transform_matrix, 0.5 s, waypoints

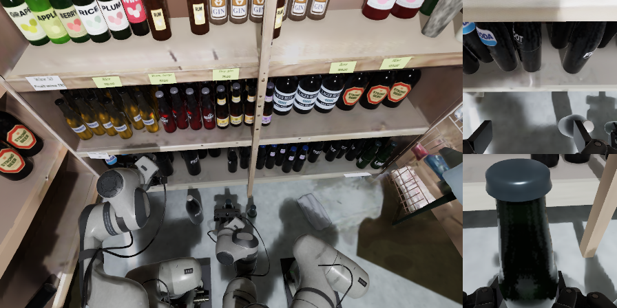R 341 47 -44, 80 -9 -59, -11 -99 0, 55. L 347 342 333, 46 1 -89, 0 -100 -1, 88. Camera -94 37 1191, 53 -2 -85, -8 -100 -2
right matrix: 0.590 -0.110 0.800 0.341 -0.065 -0.994 -0.089 0.047 0.805 0.001 -0.594 -0.044; gripper: 0.055
left matrix: 0.886 0.000 0.464 0.347 -0.003 -1.000 0.005 0.342 0.464 -0.006 -0.886 0.333; gripper: 0.088

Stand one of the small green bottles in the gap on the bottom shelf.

right matrix: 0.586 0.014 0.810 0.423 0.010 -1.000 0.010 0.078 0.810 0.002 -0.586 0.095; gripper: 0.015
